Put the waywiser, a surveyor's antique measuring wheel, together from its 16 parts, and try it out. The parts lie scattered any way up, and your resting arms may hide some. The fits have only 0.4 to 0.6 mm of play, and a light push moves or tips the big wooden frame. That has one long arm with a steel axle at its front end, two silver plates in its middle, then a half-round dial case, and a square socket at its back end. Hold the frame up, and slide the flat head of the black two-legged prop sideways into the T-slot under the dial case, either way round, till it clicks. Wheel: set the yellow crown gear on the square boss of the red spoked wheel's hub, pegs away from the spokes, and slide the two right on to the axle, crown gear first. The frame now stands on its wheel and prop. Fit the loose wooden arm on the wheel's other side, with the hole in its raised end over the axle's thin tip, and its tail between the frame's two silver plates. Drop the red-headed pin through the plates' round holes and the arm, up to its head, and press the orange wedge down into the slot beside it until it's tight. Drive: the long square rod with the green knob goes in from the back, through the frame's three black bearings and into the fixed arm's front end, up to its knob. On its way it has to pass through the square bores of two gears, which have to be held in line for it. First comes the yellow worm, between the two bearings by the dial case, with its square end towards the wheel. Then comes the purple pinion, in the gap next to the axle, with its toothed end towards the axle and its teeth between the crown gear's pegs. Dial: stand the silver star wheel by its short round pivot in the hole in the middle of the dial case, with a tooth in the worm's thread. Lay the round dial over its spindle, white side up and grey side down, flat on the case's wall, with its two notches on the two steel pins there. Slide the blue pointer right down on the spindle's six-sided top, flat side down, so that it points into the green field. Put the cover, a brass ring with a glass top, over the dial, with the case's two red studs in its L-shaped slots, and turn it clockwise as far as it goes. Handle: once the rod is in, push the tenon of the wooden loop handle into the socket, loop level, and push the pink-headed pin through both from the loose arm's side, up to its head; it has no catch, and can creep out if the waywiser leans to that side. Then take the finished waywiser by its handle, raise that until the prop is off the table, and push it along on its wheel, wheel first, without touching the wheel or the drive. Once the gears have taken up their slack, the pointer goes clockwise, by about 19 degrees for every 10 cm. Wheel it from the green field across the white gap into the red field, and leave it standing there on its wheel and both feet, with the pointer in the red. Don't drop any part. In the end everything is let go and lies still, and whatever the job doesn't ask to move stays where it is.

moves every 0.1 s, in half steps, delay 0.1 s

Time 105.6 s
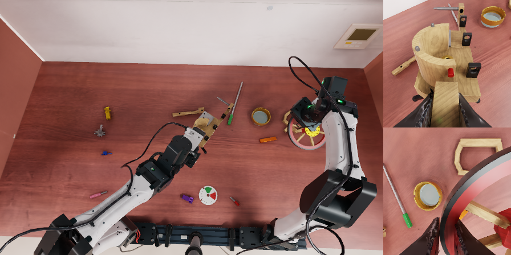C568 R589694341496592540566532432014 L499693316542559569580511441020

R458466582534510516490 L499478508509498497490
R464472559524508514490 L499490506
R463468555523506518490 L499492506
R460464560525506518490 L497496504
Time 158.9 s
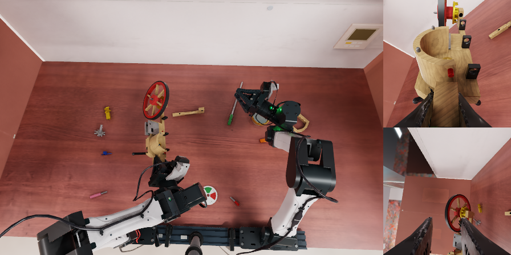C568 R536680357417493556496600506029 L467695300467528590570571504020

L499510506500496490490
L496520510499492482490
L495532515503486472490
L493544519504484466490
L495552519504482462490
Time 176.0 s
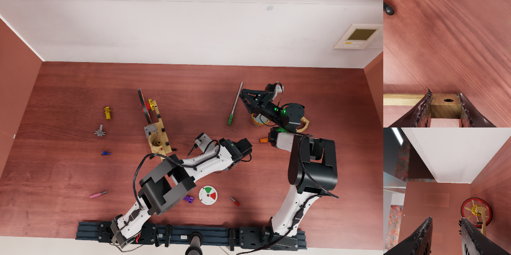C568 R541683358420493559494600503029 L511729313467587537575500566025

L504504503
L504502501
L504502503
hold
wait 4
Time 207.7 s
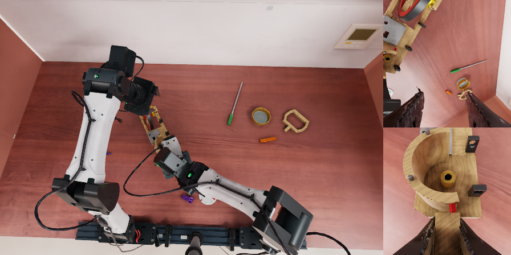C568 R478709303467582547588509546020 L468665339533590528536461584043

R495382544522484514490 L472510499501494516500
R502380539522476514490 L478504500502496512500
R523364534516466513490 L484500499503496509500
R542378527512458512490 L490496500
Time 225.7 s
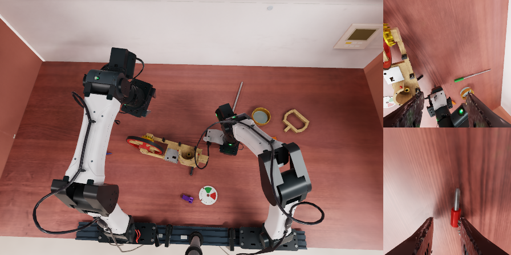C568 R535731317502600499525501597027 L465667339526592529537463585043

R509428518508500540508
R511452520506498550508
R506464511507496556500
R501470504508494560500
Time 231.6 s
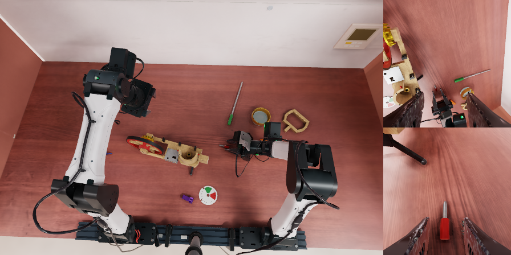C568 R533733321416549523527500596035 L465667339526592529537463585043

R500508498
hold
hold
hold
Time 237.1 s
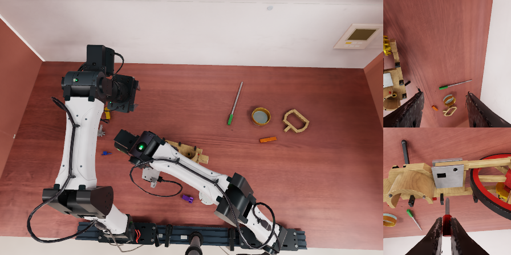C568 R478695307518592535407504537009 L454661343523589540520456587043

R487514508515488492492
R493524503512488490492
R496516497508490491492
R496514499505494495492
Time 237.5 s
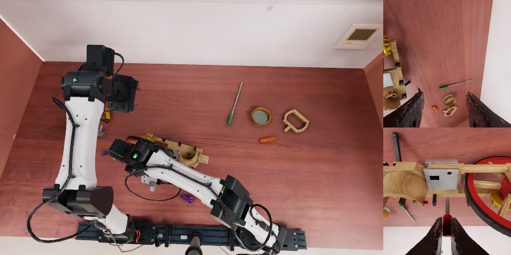C568 R475698307521588543405507531009 L454661343523589540520456587043

R497514504
R500518502
R500520500
R498516500
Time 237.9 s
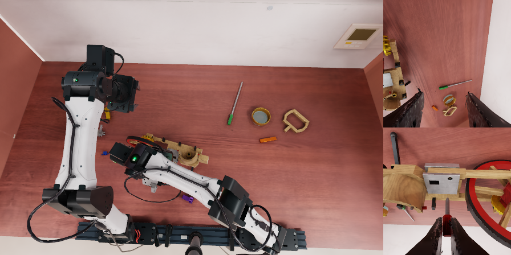C568 R475700307521587544405508530009 L454661343523589540520456587043

R498514500500500502492
R498508500
R496504501
R496502501
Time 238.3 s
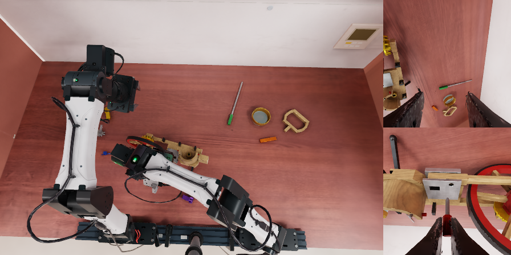C568 R476702307522587544405509530009 L454661343523589540520456587043

R496502501
R496502501
R496502501
hold
hold
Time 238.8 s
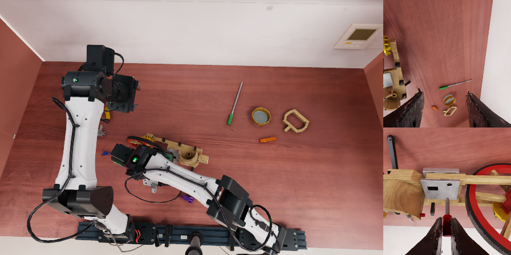C568 R475703307521587545405508530009 L454661343523589540520456587043

hold
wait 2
R498504498
R499510496
R499510496502500502492
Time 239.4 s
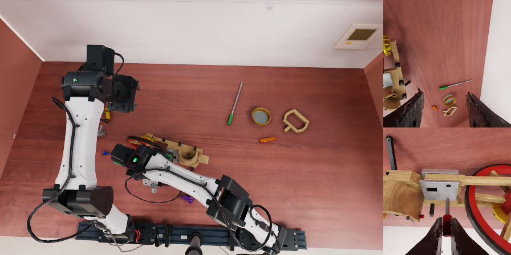C568 R475703307521587545405508530009 L454661343523589540520456587043

R499510494
R497508493
R497500493
R497494495
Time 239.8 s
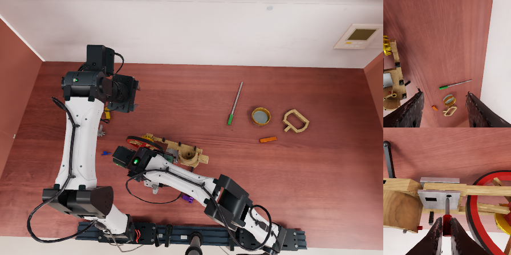C568 R475707307522587545405508530009 L454661343523589540520456587043

R497494493
R499494494
R499494494
R499494494
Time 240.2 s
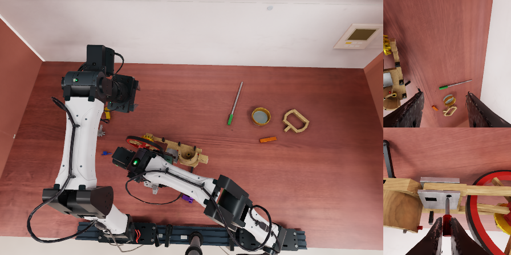C568 R475707307522586546405508530009 L454661343523589540520456587043

R499494496
R497494495
R497494495
R496494497
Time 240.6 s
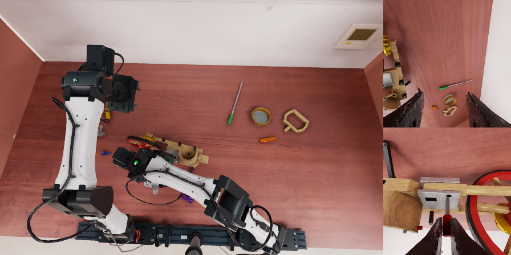C568 R475707307522586546405508530009 L454661343523589540520456587043

R498494498
R498494498
R498494498
R498494500
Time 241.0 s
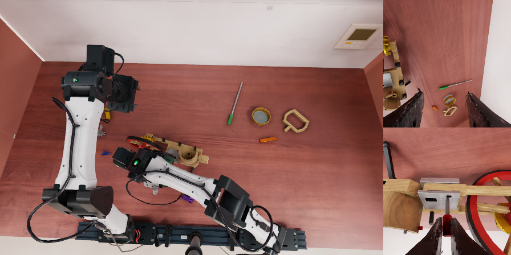C568 R475707307521587545405508530009 L454661343523589540520456587043

R498494500
R499492504
R499492504
R500502502
R502510502
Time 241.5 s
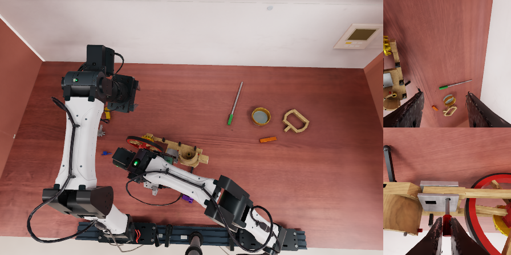C568 R475707306520587544405507530009 L454661343523589540520456587043

R502510502
R504516501
R504520501
R504522501
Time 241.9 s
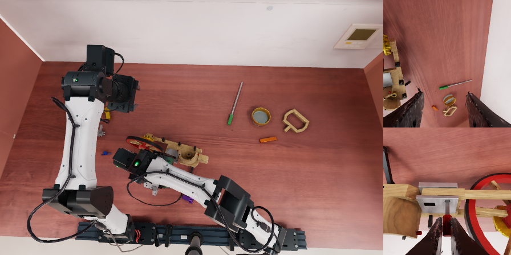C568 R475709306519587545405506530009 L454661343523589540520456587043

R504522501
R504522501
R504524501
R504518501
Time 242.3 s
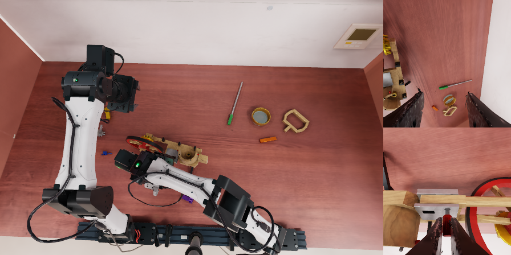C568 R475711306519587545405506530009 L454661343523589540520456587043

R504512501
R504510501
R504510501
R502510500
R502510500
R502508500
R502508500
R502508500
R502508500
R502506500
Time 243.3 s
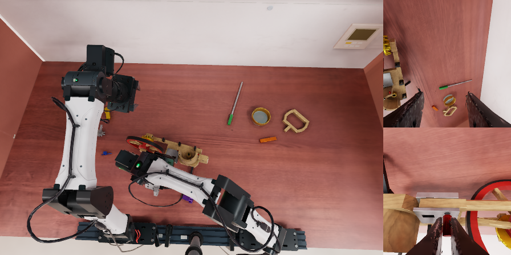C568 R475712306520587545405506530009 L454661343523589540520456587043

R502506500
R502506500
R502506500
R502506500
R502504500
R500504502
R500504502
R500504500
R500504500
R500504502
R500504502
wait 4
R500500502500500500520
R500500502500500500520
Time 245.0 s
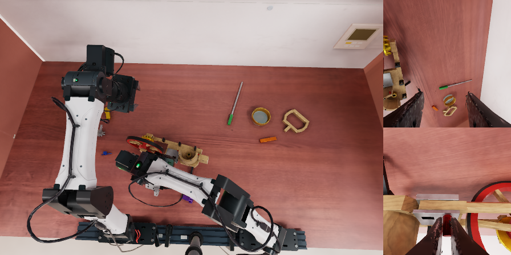C568 R475713306520587545405506530013 L454661343523589540520456587043

R500500500500500500515
R498494502
R498492502
R498492502
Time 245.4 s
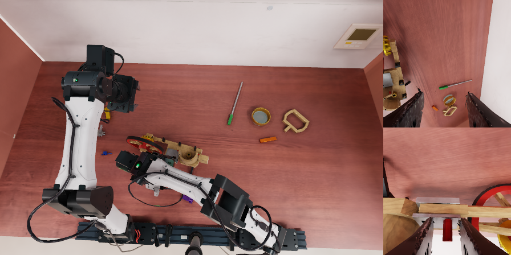C568 R475714306521587545405507530027 L454661343523589540520456587043

R491476503503500505500
R488460502505500509500
R483438491505500509500
R486422477503500509500
R489412480506510513500
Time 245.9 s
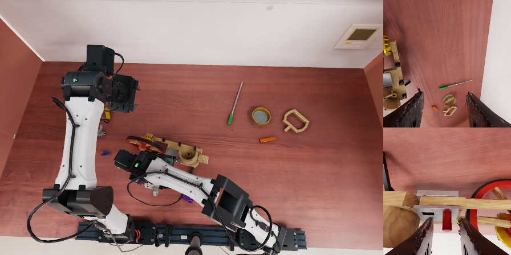C568 R475710306521587545405508530027 L454661343523589540520456587043

R498412489509522518500
R509426506514534523512
R517438519518544527512
R526444525520550528506
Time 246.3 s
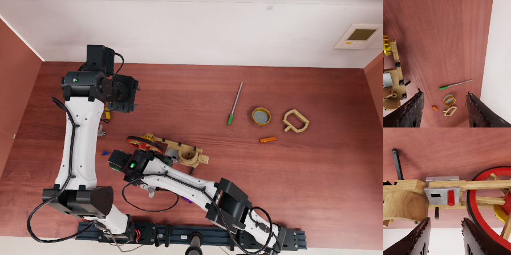C568 R476703303523587544409503541038 L454661343523589540520456587043

R532438530523552530500
R533436532525554531500
R536434530526554529500
R538436527526554529500
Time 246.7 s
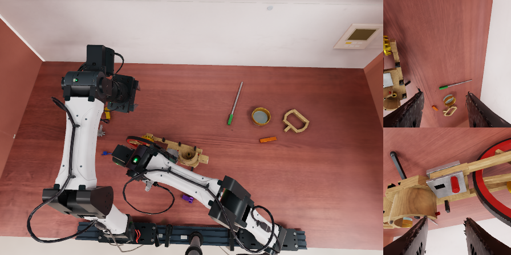C568 R480700306526586544422492562039 L454661343523589540520456587043

R536436528527554531500
R538434529529554531500
R540434527530554529500
R541438523528554527500
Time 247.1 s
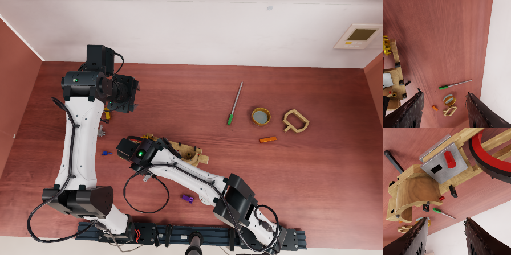C568 R485696309529584545441478578039 L454661343523589540520456587043

R541442523528552527500
R538440525530552529500
R539436523532552530500
R541434521532552530500
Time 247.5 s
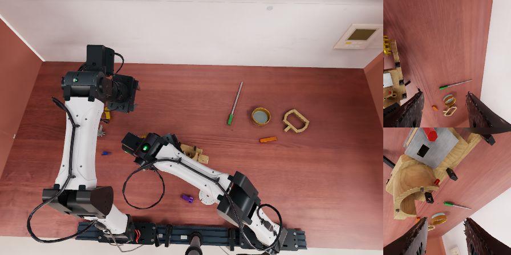C568 R490694311533583546464466587039 L454661343523589540520456587043

R541438521532552528500
R543440519532552528500
R543440519534554528500
R543438519536552528500
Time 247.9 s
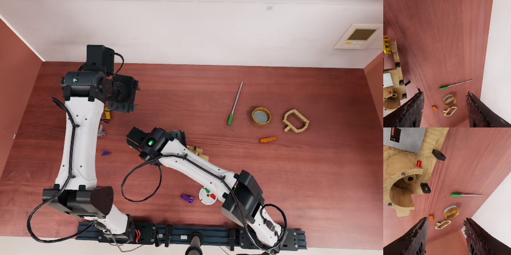C568 R495691313537581546489455589039 L454661343523589540520456587043

R543438519536552528500
R544440517534550526500
R542446513531546523500
R535450512529538521500
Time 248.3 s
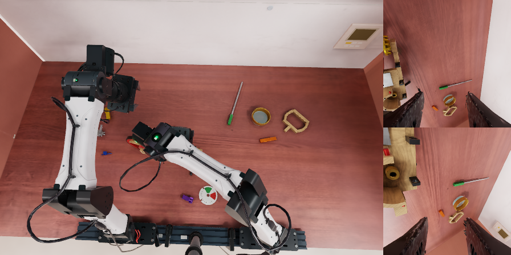C568 R500689315541579546514445583039 L454661343523589540520456587043

R531454511527532519500
R531456509524528516500
R534462506522526514500
R536466504520526511500
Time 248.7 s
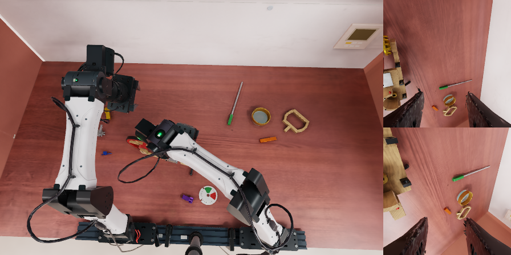C568 R501687316542578546527441576039 L454661343523589540520456587043

R536470502519524509500
R530472501515518507500
R526472500512512504500
R522472500510508502500
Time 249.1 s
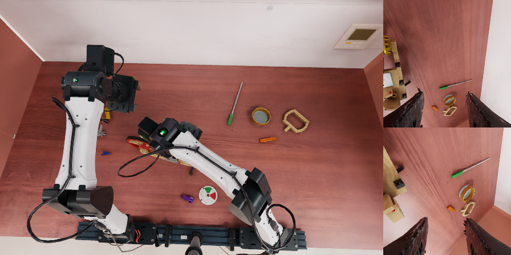C568 R503687316543578546536438570039 L454661343523589540520456587043

R520472499510506502500
R518472501510504502500
R518472501508504501500
R516476501508504501500
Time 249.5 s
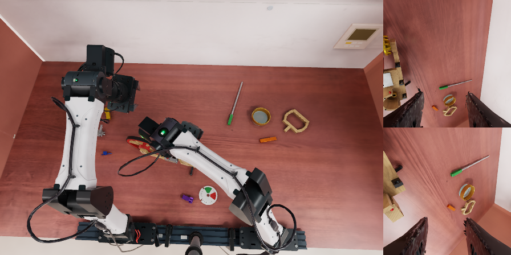C568 R505685316544577547537437568039 L454661343523589540520456587043

R510484500
R506494499
hold
hold
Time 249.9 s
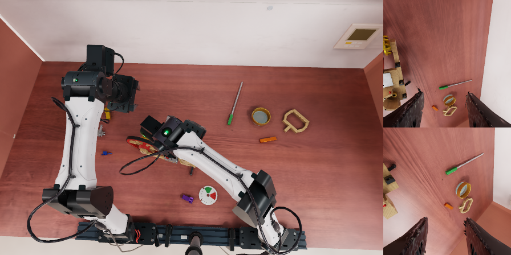C568 R506683317544576548539435566039 L454661343523589540520456587043

hold
R510502504505512505500
R521500508513526510500
R530500513520538513500
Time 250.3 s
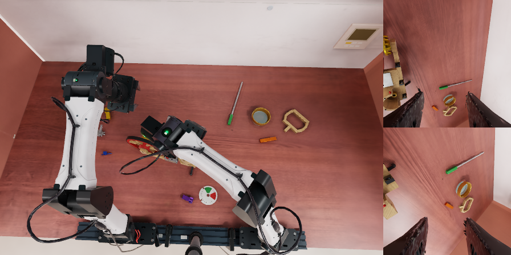C568 R507683317545576548541435564039 L454661343523589540520456587043

R532498517526542516500
R529502519527544519500
R529504519529544519500
R531514521530546517500
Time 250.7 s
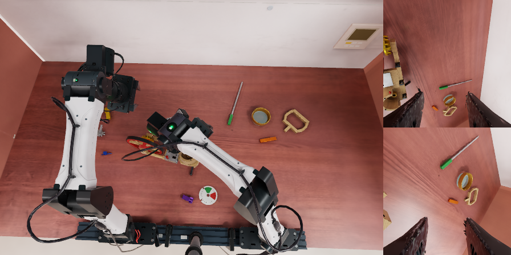C568 R512685319551573545558432545039 L454661343523589540520456587043

R531524523530548515500
R530530525530548515500
R530536525530548513500
R532544526531546511500
